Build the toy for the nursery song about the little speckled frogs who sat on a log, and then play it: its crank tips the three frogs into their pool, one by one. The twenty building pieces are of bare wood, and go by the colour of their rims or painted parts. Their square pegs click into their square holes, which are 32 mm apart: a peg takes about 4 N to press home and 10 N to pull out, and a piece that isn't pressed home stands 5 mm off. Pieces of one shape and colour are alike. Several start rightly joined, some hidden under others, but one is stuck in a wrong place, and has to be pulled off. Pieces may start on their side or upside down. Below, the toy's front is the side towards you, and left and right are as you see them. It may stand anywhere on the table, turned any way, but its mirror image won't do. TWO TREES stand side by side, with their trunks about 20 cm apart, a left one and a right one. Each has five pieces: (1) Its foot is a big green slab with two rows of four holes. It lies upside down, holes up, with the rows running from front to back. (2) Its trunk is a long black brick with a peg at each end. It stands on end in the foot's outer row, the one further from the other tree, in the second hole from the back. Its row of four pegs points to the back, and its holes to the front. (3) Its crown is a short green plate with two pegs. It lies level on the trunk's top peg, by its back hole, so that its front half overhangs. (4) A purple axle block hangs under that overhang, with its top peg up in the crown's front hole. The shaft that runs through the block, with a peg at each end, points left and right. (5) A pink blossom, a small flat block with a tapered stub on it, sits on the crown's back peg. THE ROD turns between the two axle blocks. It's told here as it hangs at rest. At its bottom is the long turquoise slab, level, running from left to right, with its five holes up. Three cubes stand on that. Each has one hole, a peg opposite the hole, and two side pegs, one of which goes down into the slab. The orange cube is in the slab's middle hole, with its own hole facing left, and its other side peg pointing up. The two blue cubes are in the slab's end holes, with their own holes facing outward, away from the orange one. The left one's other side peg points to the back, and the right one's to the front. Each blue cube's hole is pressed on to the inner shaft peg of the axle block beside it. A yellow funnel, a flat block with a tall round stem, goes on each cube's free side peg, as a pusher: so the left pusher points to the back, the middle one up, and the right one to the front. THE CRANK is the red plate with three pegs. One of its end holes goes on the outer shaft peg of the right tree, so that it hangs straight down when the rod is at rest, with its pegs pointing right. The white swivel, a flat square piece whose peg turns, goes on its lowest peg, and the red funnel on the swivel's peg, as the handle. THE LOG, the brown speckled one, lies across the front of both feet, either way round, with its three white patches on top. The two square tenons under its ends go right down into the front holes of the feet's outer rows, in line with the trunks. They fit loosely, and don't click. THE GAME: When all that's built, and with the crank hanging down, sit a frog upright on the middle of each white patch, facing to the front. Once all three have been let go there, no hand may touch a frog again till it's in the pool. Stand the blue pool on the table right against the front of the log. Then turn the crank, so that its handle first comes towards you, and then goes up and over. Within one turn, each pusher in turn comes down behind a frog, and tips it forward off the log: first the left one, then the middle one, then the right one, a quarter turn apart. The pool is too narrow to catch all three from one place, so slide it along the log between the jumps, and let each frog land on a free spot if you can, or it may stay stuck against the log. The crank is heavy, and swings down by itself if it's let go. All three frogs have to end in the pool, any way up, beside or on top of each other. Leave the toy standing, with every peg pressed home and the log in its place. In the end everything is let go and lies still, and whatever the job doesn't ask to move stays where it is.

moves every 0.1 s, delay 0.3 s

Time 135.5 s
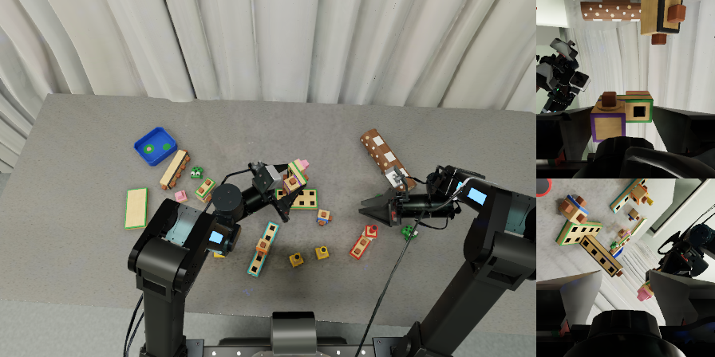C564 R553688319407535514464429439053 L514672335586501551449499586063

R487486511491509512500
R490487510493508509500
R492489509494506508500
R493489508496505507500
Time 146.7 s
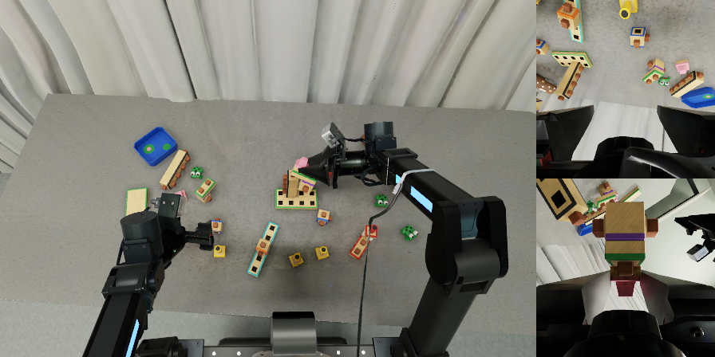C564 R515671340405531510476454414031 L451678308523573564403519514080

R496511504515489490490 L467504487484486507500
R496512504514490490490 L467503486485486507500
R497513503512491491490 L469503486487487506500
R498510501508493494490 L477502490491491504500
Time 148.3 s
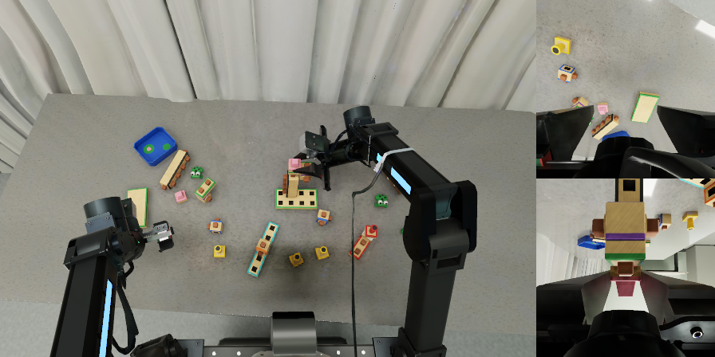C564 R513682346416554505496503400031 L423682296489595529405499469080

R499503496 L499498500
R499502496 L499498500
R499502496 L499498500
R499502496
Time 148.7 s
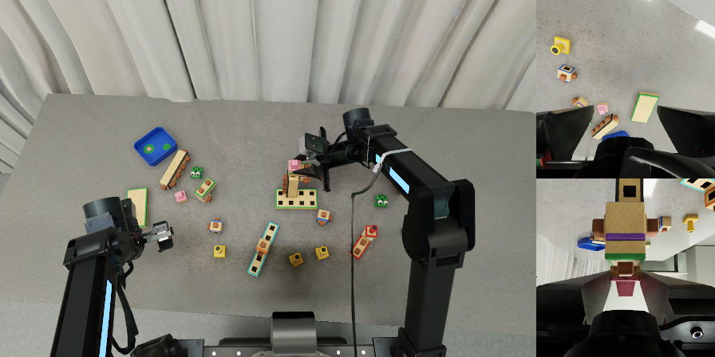C564 R513684346416554505496503400031 L423682296489595529405499469080

R499502496
R499502496
R499502496
R499502496
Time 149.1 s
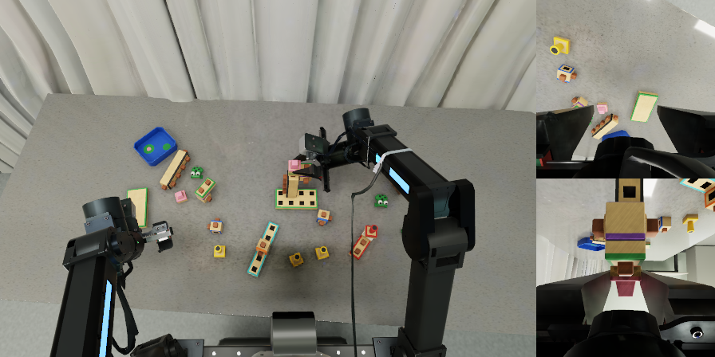C564 R513684346416554505496503400031 L422681296489595529405498470080

R499502497
R499501497
R499499498
R499498499
R499498499
R499498499
R499498499
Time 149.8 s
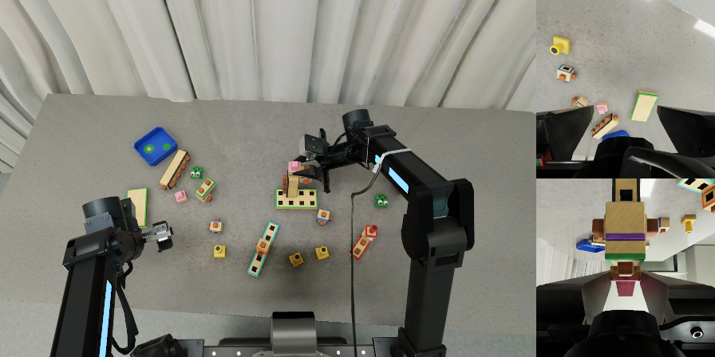C564 R513685346416554504496501400031 L422681296489595529405498470080

R499498499
hold
hold
hold
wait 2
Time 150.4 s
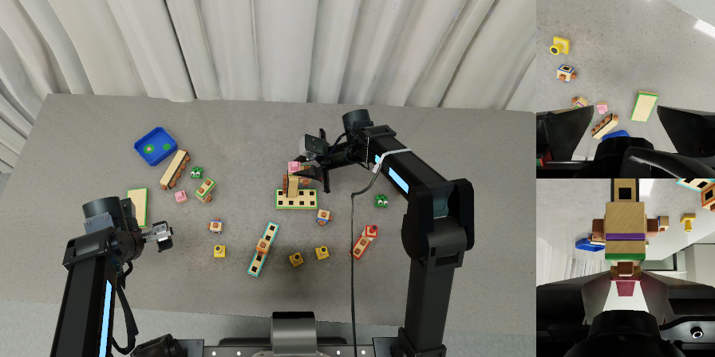C564 R513684345416554504496501400031 L422681296489595529405498470080

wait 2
R500501501
R500502501500500499490
R500504501
R500506500
R500507500
R500508501
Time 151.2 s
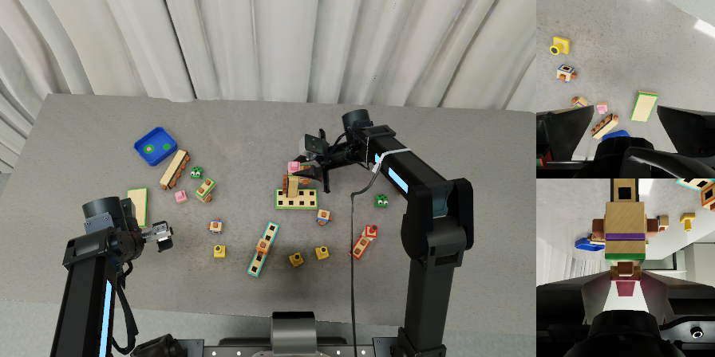C564 R512685345415553503496501400031 L422681296489595529405498470080

R501508501
R502509499500501498490
R503509499499501497490
R504509499498501496490
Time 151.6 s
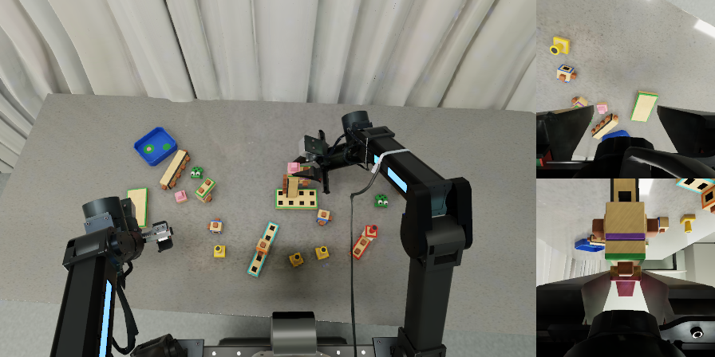C564 R512686345415553503497501400031 L422681296489595529405498470080

R504511499498501495490
R504513499498502495490
R504514499499502495490
R504515499499501495490
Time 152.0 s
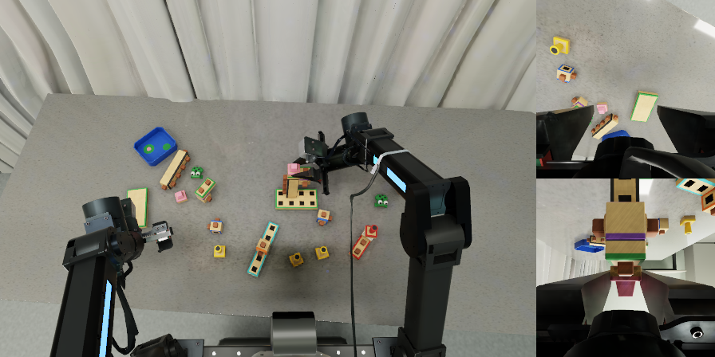C564 R512687345415553503497501400031 L422681296489595529405498470080

R505515499498502494490
R506516498497502493490
R506518498497502493490
R506519498497502492490
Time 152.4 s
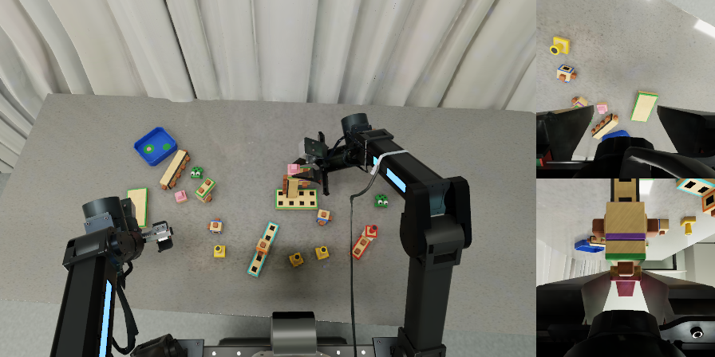C564 R512688345415553503497501400031 L422681296489595529405498470080

R507520497496502492490
R508520497496502492490
R508521496496503491490
R509523496495503491490
R500500500500500500490
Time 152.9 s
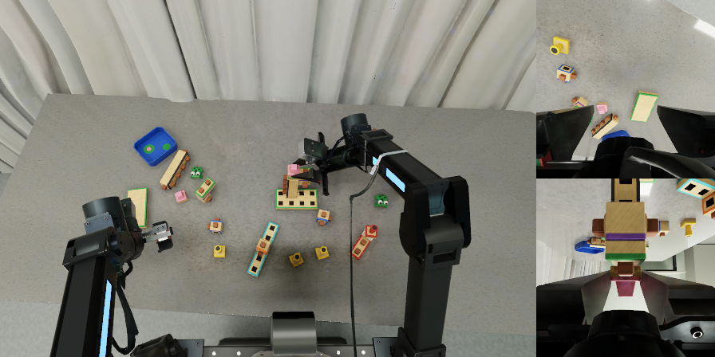C564 R512688345415553503497501400031 L422681296489595529405498470080

hold
R501503499
R501503499
R501497499 L496505502501500500500
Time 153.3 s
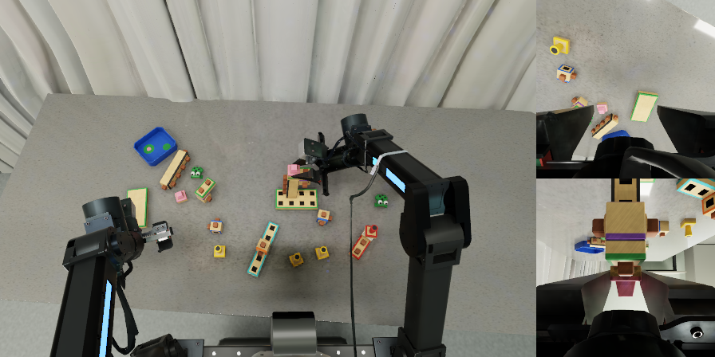C564 R512688345415553504497501400031 L422681296489595529405498470080

R500490499 L493509504503500500500
R505482500 L487518509508502501500
R510474502 L483524513512504502500
R521474504 L480527517515505503500
R530480504 L480525519518506503500
R536486503500501500490 L481521520518506504500
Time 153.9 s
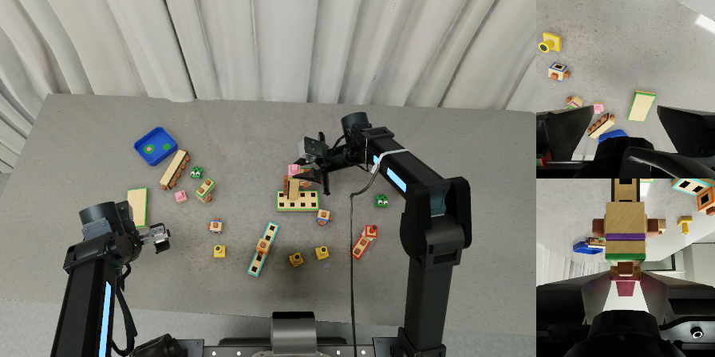C564 R513686345416554502497499400031 L419686297488594533405498470080

R537490503500502501490 L484517519517506504500
R526494501 L489510515513505503500
R519495501500508502490 L489510514513505503500
R516494501501514502490 L487514514514505503500
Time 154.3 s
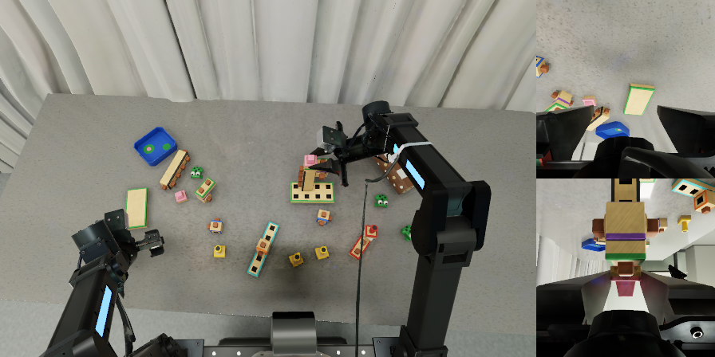C564 R525679347417555505495501400031 L411697301487586550404500474080

R518492505501520502490 L486517515515505503500
R520491509503523501490 L486514516516506503500
R519494510502524500490 L486513517517506504500
R518495510502523500490 L487513517516505504500
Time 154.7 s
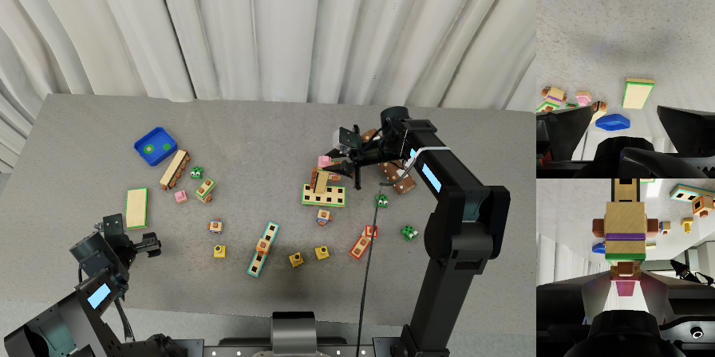C564 R533679346417555513483499401031 L406705305487578561402501478080

R518494511502523500490 L487514519516505504500
R519494510502524500490 L486515519516505504500
R519493510503524499490 L488514519514505504500
R519493511503524499490 L491511518512505503500
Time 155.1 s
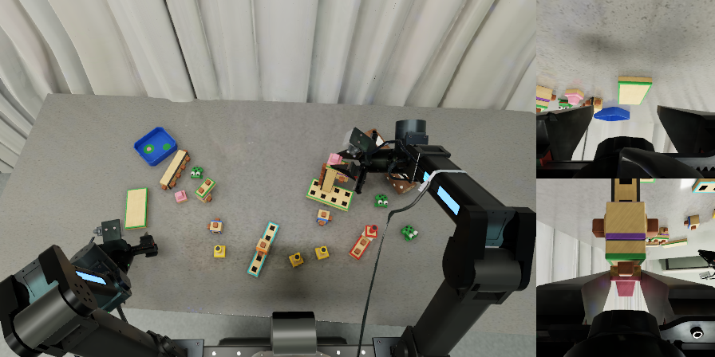C564 R539679347424555535457499410031 L401712310488566574402502483080

R519493511504525499490 L496507515508504502500
R519493510504525500490 L501505511505502500500
R519492510504524500490 L503502505
R519491511504524499490 L504501501
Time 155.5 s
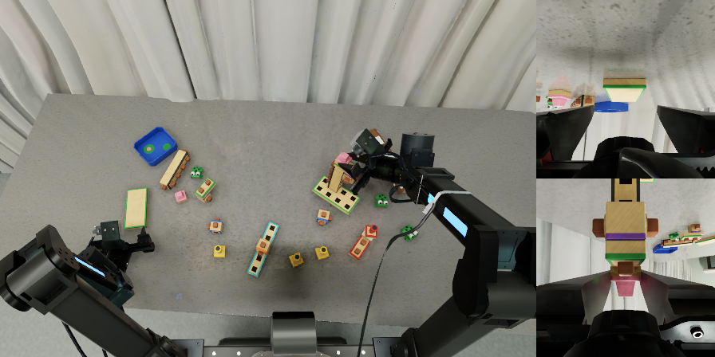C564 R545680348438556554434499425031 L395719317489553584401499487080

R519492510504525499490 L503501499
R520492509504525499490 L504501499
R522493509505525500490 L504501498
R522492510505525499490 L504501498
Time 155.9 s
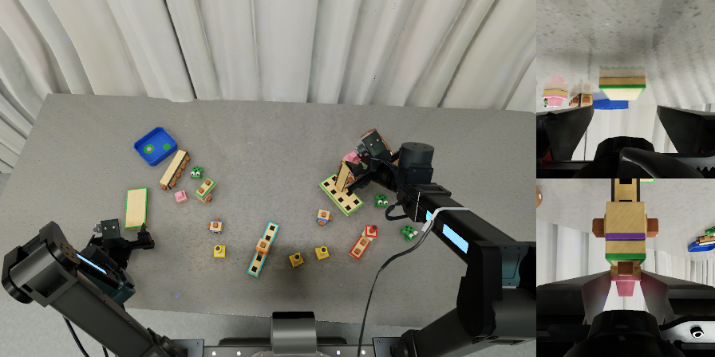C564 R550681349456557569416500446031 L394719319489551585401499488080

R522494510505525499490 L503501499
R523495509505525499490 L503501499
R521498508505524499490 L504501498
R518501507505522499490 L504501498
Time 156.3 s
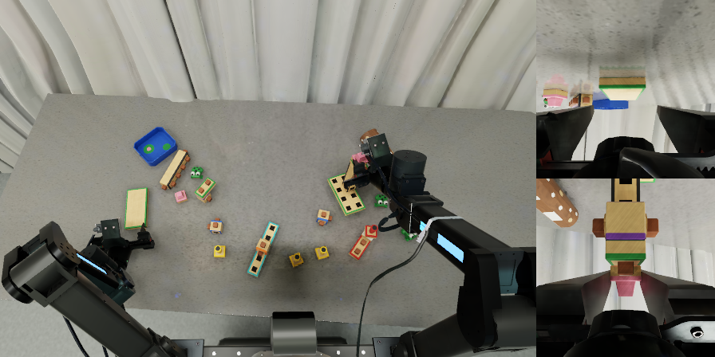C564 R556683350477558578404501471031 L394719319489551585401499488080

R513499506505516500490 L504501498
R510497506505510500490 L503501499
R507496506506507499490 L503501499
R505498505505505499490 L504501498
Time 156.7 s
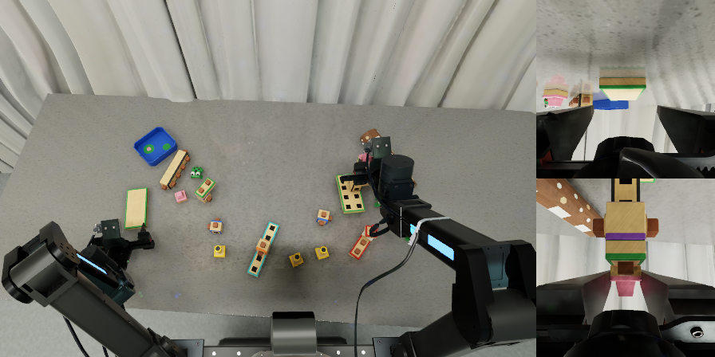C564 R561686351497558581400503495031 L395719319489551585401499488080

R505498505505505499490 L504501498
R505499503504504499490 L503501498
R505501502503504499490 L504501498
R505503501502503499490 L504501499
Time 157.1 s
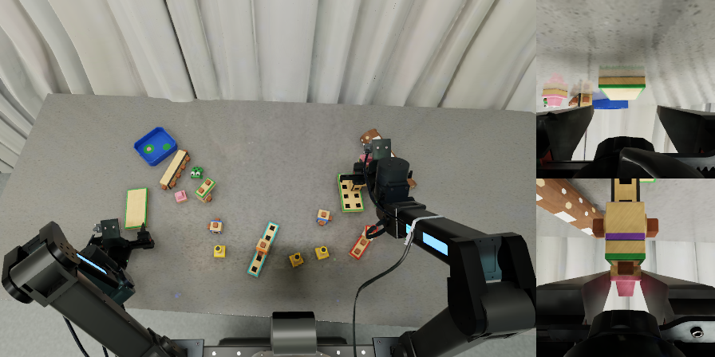C564 R562688352501556583400502500031 L394719319489551586401499488080

R505503501501503499490 L504501499
R505502499500503499490 L504501498
R504502498500503499490 L504501498
R504502499500503499490 L503501499
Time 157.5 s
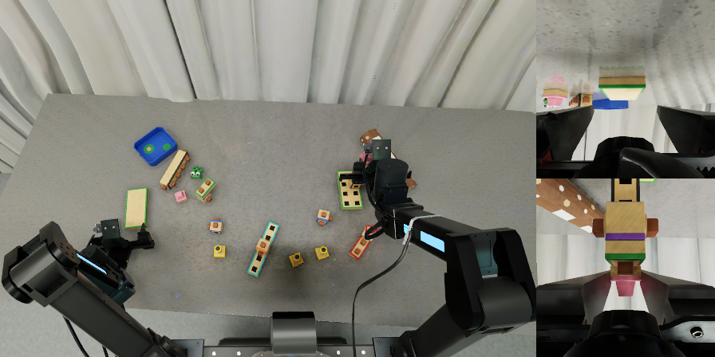C564 R562688353502554584400502501031 L394719319489551586401499488080

R504502499500503498490 L503501499
R504502498500503498490 L504501498
R505502498 L504501498
R505502498 L504501498
R505502498 L503501499
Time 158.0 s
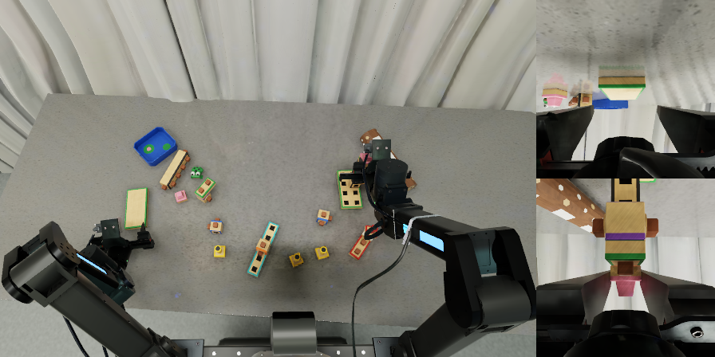C564 R562688353502554584400502502031 L394719319489550586401499488080

R505502498 L503501499
R505502498 L504501498
R504502499 L504502498
R504502499 L504501498
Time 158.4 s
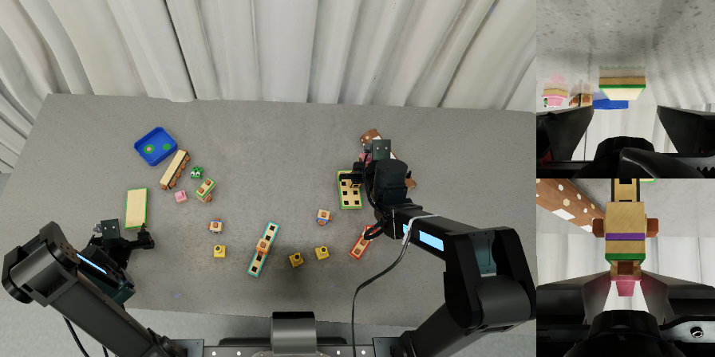C564 R562688353502554584400502502031 L394719319489550586401499488080

R504501499 L504501498
R504502499 L504501498
R504502499 L503501499
R504502499 L503501499
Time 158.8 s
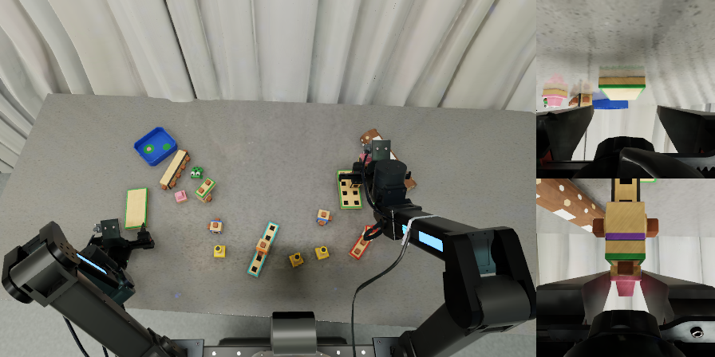C564 R562688353503553585400502503031 L394719319489551586401499488080

R504501499 L504501498
R504501499 L504501498
R504502499 L504501498
R504502499 L503501499
R504501499 L503501499
R504501499 L504501498
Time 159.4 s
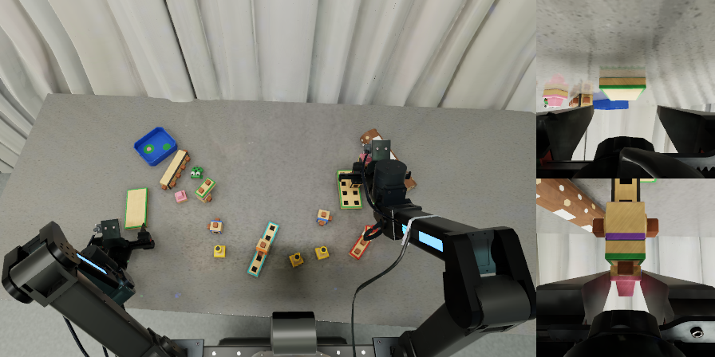C564 R562688353503553585400502503031 L395719319489551585401499488080

R504502499 L504501498
R504502499 L504501498
R503502499499501499490 L504501498
R501502498 L504501498
R501502498499500499517 L503501499
R501502498499500499517 L503501499
R501502499499500500515 L504501498
R501497502 L504501498
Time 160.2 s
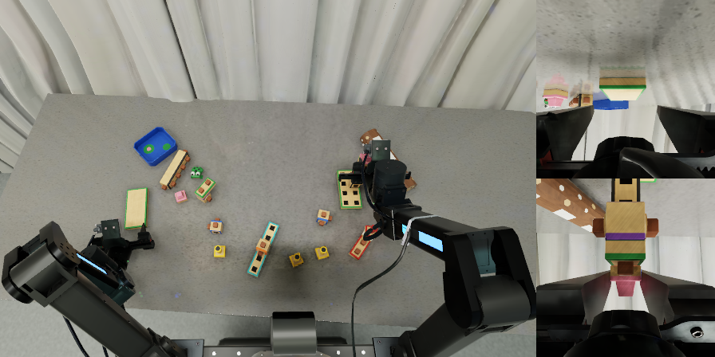C564 R562688353503553585400502503031 L395719319489551585401499488080

R501495502 L504501498
R501495503 L504501498
R501495503 L503501499
R501495503 L503503502
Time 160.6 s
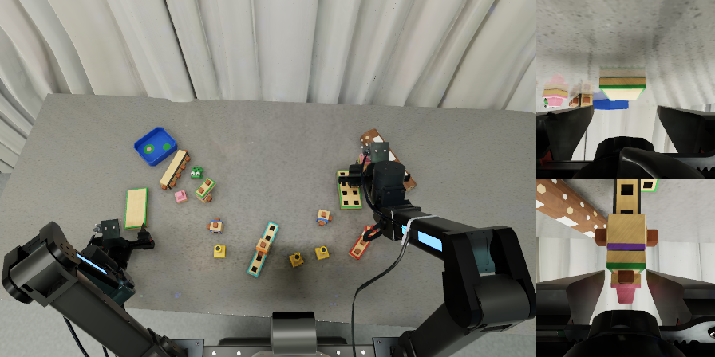C564 R562690352504556583400503502047 L395719319489551585401499488080

R501495503 L504505504
R501495503 L504508507
R500495503 L503509509
R500495502 L503510511
R499496501 L502511512
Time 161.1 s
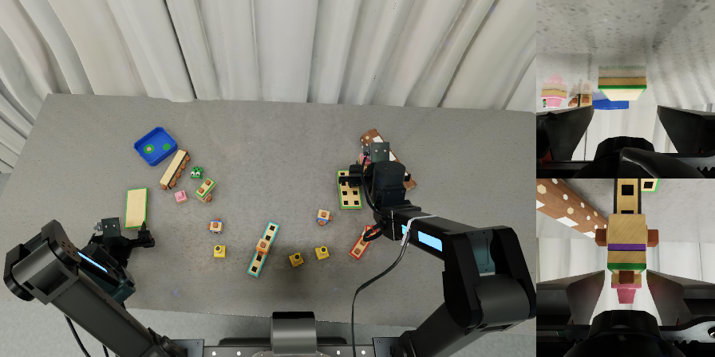C564 R562690352504556583400503503047 L394720321489550586401499488080

R500497501 L502511512
R500497501 L502510511
R499497501 L502507507
R499497501 L502507505
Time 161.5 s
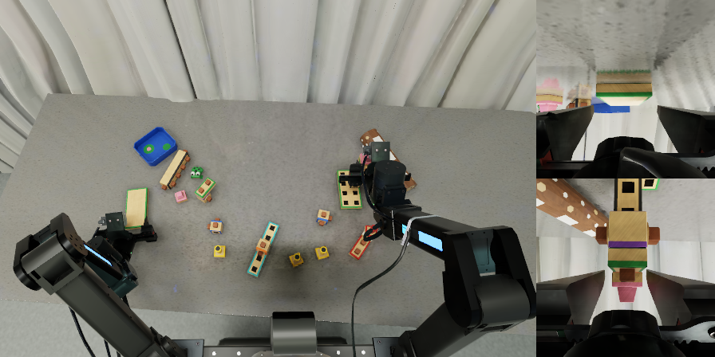C564 R562690352504555583400503503047 L394724326489550586401499488080

R499497501 L503508504
R499497501 L504508504
R499497501 L503507502
R499497501 L503506502
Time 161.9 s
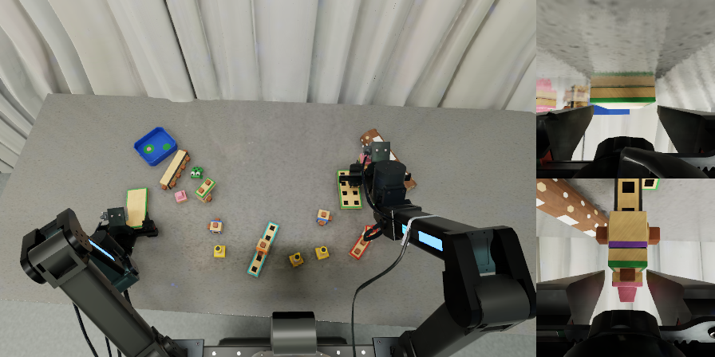C564 R562690352504555583400503503047 L394725330489550586401499488080

R500498501 L503507503
L503506502
L503505499
L503504497
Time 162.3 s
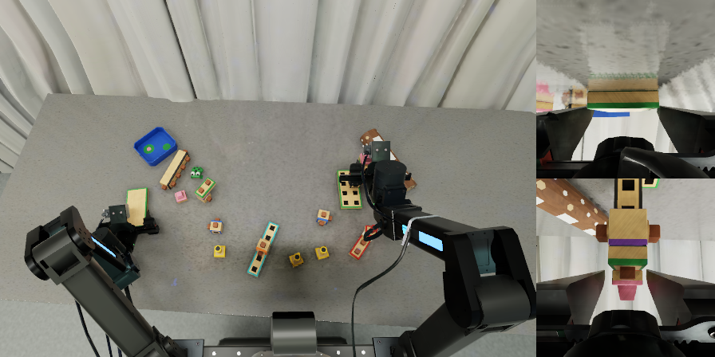C564 R562689352504555584400503503047 L394727332489550586401499488080

L504504497499500498460
L504504497499500498460
L504504497499500498460
L503504497499500498460
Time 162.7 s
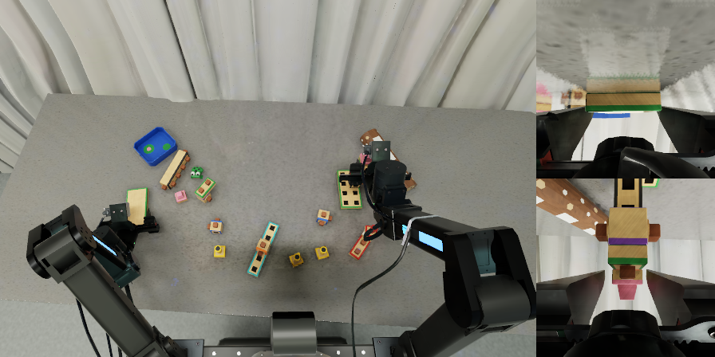C564 R562689353504554584400503503047 L393727333489550586401499488074

L503504497499500498460
L503503498499500499460
L503503497
L503504497
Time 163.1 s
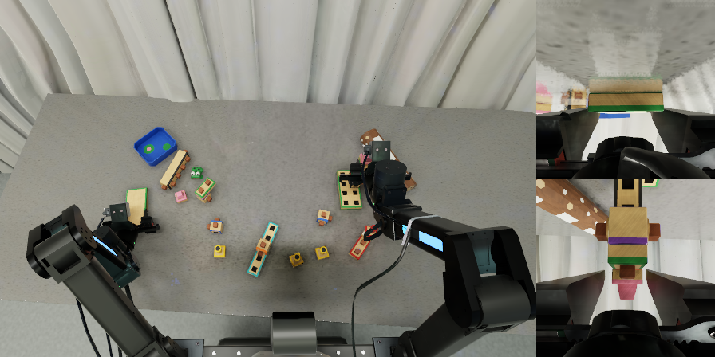C564 R562689353504554584400503503047 L393727333489550586401499488063

L503503498
L503503498
L503503498
L503503498
L503503498
L503504497
L503503498
L503503498
L502503499
L502503499
L503503498
L503503498
L502503498
L502503498
L503503499
L503503498
L502503498
L503503499
L503503499
L503503498
L503503498
L502503499
L503503499
L503496498
L503490498
L504478497496501496490
L503467498495500495490
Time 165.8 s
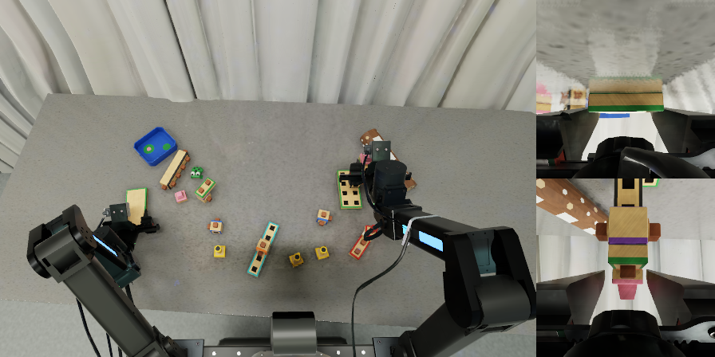C564 R562689353504554584400503503047 L394727333489550586401499488063

L507463494493500493490
L512467488490500490490
L510481491493501492490
L511482490492501492490
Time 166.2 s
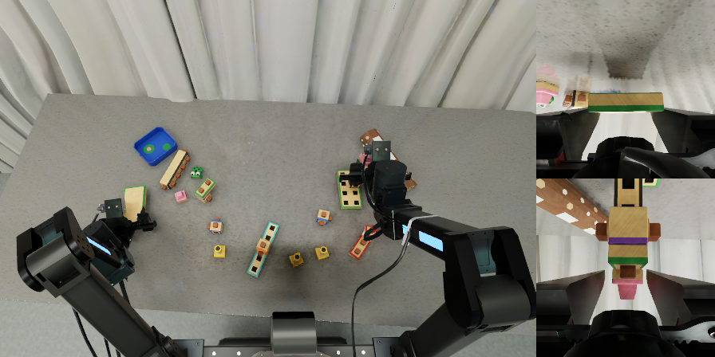C564 R562689353504554584400503503047 L395718331491555583401503487063

L514477487491501491490
L519469486490500490490
L525472485488500488490
L518484489491500491490
